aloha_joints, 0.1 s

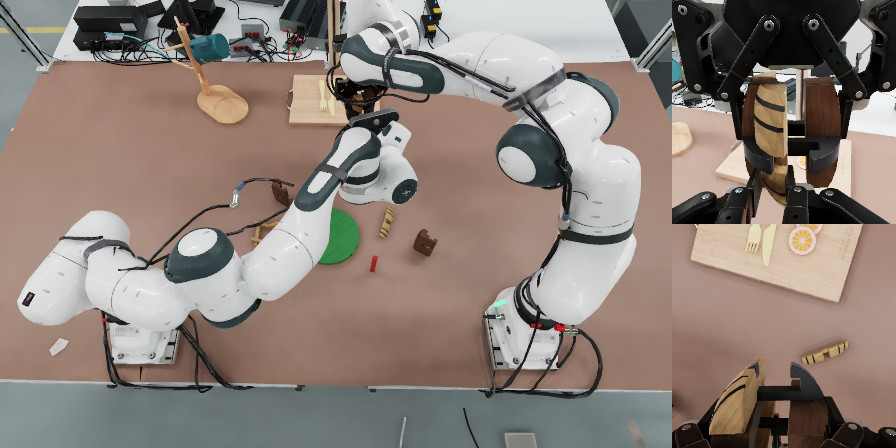R joints 45 25 -6 -85 2 113 23, 531 -75 267, 5 2 -100, 28 -96 0, 83. L joints -114 75 73 -84 5 131 -94, 496 -69 241, 90 28 -34, 30 -95 1, 24. Camera -281 -27 1123, 44 2 -90, 2 -100 -1
[-1.989, 1.309, 1.270, -1.470, 0.093, 2.289, -1.644, 0.27, 0.793, 0.441, -0.111, -1.492, 0.031, 1.980, 0.407, 0.93]

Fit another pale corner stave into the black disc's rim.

[-2.024, 1.305, 1.282, -1.528, 0.100, 2.299, -1.653, 0.00, 0.793, 0.441, -0.111, -1.492, 0.031, 1.980, 0.407, 0.49]
